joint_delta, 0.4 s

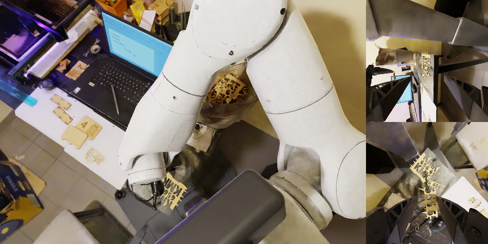R joints -150 91 141 -120 45 26 36, 218 28 164, 0 -1 -100, 43 90 -1, 43. L joints 73 -2 16 -107 69 6 47, 86 193 66, 32 -84 -43, -16 40 -90, 88. Camera 113 7 848, 26 -19 -95, -59 -81 0

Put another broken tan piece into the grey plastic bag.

R679329503366598500548485 L500500500500500500500499
